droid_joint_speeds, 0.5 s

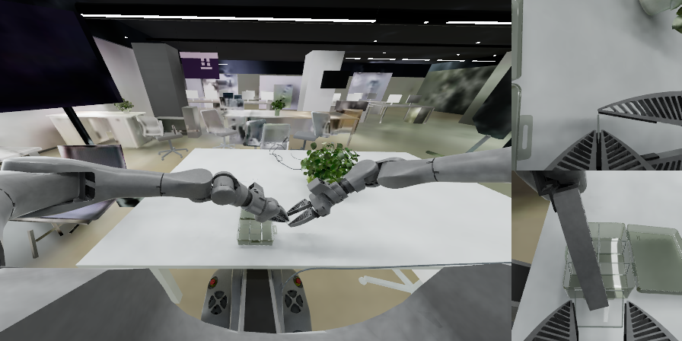R joints 24 -72 -140 -102 51 5 47, 189 -143 114, 2 71 -71, 100 -3 0, 49. L joints 12 52 99 -124 -146 3 30, 186 -121 115, 24 -69 -68, -2 -71 71, 1. Base. Camera -240 24 601, 87 -2 -50, -2 -100 2

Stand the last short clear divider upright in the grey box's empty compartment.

[0.00, -0.01, 0.00, 0.01, 0.00, 0.00, 0.01, 0.57, 0.00, 0.00, 0.00, 0.00, 0.00, 0.00, 0.00, 1.00, 0.000, 0.000, 0.000]
